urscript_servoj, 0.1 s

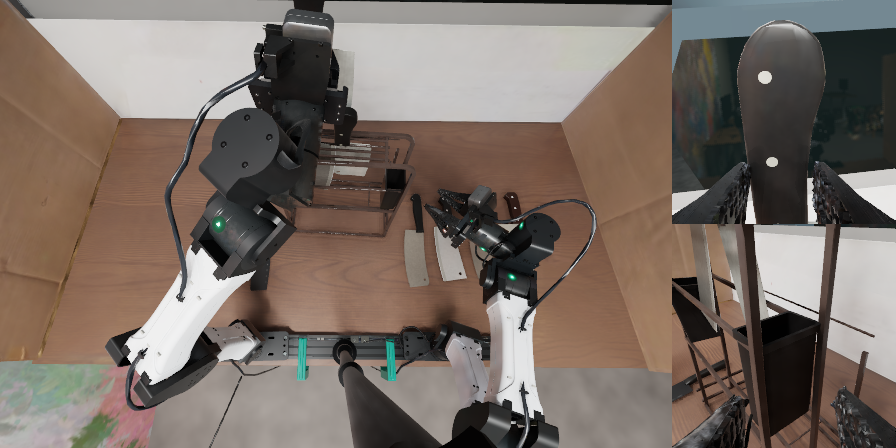R joints -18 50 36 8 -68 -9, 281 -181 320, 65 75 -7, 76 -65 5, 39. L joints -46 82 114 -13 -36 16, 327 67 652, 96 -11 27, -9 -99 -8, 33. Camera -8 39 895, 38 -1 -93, 0 -100 1
servoj([-0.3171, 0.8799, 0.6209, 0.1396, -1.1918, -0.1593]) # right
rq_move(147) # right
servoj([-0.8038, 1.4378, 1.9984, -0.2292, -0.6328, 0.2723]) # left
rq_move(163) # left

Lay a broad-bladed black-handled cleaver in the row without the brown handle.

servoj([-0.3185, 0.9188, 0.7446, 0.1787, -1.2369, -0.0177]) # right
rq_move(144) # right
servoj([-0.8028, 1.4354, 1.9997, -0.2266, -0.6343, 0.2730]) # left
rq_move(255) # left
